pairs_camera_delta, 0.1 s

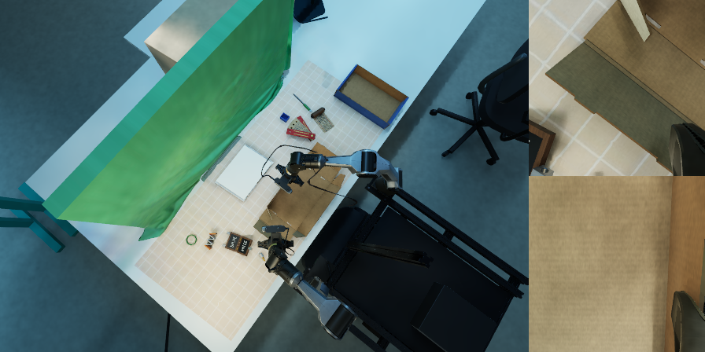R 105 24 1185, -11 38 92, -80 -59 15, 2. L 47 264 1074, 2 -13 99, 100 -2 -2, 0. Camera 1218, 0 -21 -98

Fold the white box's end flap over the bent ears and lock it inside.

R: position x=+6 y=+2 z=+8 rotation rx=-0.6 ry=+1.6 rz=-0.3 grip=-2 | L: position x=+1 y=+32 z=-16 rotation rx=+7.3 ry=-4.2 rz=+2.0
